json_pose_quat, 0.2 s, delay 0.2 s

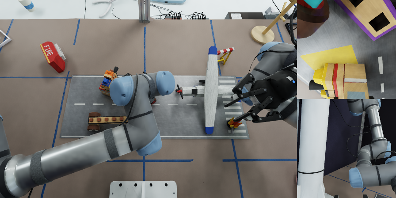R 328 -244 315, -44 89 -12, 88 45 11, 40. L 503 131 58, 23 67 -71, -95 31 -1, 49. Camera 226 -18 691, 35 -1 -94, -1 -100 1
{"right": {"position": [0.328, -0.244, 0.315], "rotation": [0.542, -0.358, -0.658, -0.381], "gripper": 0.040}, "left": {"position": [0.503, 0.131, 0.058], "rotation": [0.312, -0.545, 0.747, 0.218], "gripper": 0.049}}

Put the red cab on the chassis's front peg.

{"left": {"position": [0.503, 0.132, 0.056], "rotation": [0.311, -0.547, 0.746, 0.219], "gripper": 0.008}}
